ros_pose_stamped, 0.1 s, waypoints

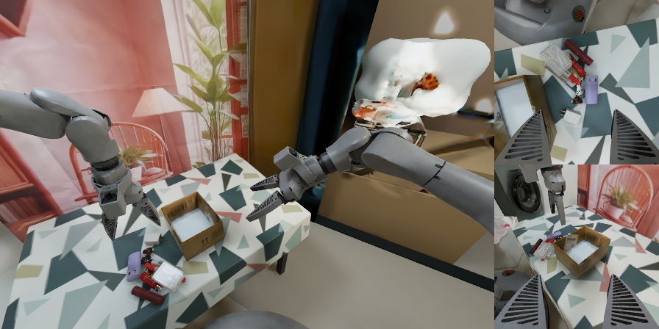R 495 -9 211, 11 76 -64, 99 -14 0, 118. L 456 350 148, 0 0 -100, -37 93 0, 119. Base. Head 0 33. Camera 42 25 658, 83 -3 -56, -4 -100 0
right_pose: {position: {x: 0.4951, y: -0.0086, z: 0.2110}, orientation: {x: -0.684, y: -0.593, z: -0.322, w: 0.276}}
right_gripper: {position: 0.1184}
left_pose: {position: {x: 0.4557, y: 0.3501, z: 0.1479}, orientation: {x: 0.186, y: -0.983, z: -0.001, w: 0.002}}
left_gripper: {position: 0.1190}
base: {forward: 0.0000, left: 0.0000, turn_left: 0.000}
head: {pan: 0.000, tilt: 0.574}

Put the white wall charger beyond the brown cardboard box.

right_pose: {position: {x: 0.4951, y: -0.0093, z: 0.2107}, orientation: {x: -0.687, y: -0.591, z: -0.323, w: 0.274}}
left_pose: {position: {x: 0.4548, y: 0.3493, z: 0.1478}, orientation: {x: 0.189, y: -0.982, z: 0.002, w: 0.002}}
base: {forward: 0.0136, left: 0.0053, turn_left: -0.018}
